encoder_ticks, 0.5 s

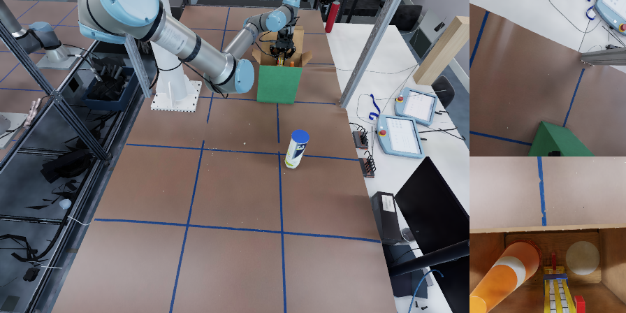R joints 41 -16 63 -100 117 152, 588 65 214, -1 0 -100, -100 6 1, 33. L joints -74 -154 -63 -83 -149 -53, 784 214 419, 0 -29 -96, 33 -90 28, 1. Camera 421 -1128 995, -4 57 -82, 100 7 0
2512,1861,2759,912,3380,3773,33,1209,294,1334,1107,356,1445,1

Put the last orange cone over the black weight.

2511,1859,2756,917,3379,3777,46,1209,294,1334,1107,356,1445,1
